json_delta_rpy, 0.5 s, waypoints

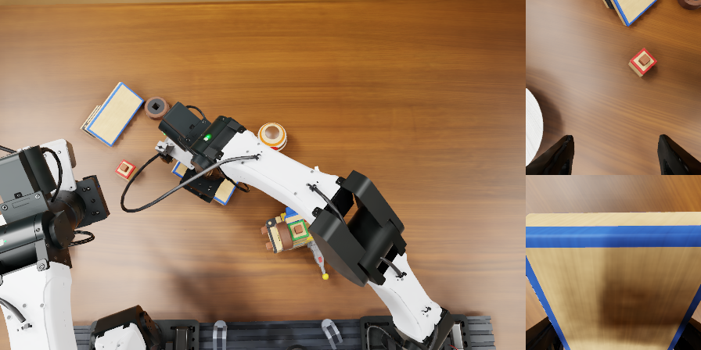R 310 139 52, 11 19 -97, 87 -49 0, 64. L 232 328 194, 48 14 -87, 28 -96 0, 53. Camera 33 30 903, 31 0 -95, -2 -100 0

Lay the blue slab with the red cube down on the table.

{"right": {"position": {"x": -4.6, "y": -6.8, "z": -10.7}, "rotation": {"roll": -1.6, "pitch": 1.1, "yaw": 0.0}, "grip": 0.55}, "left": {"position": {"x": 0.0, "y": -0.1, "z": 0.0}, "grip": 0.56}}
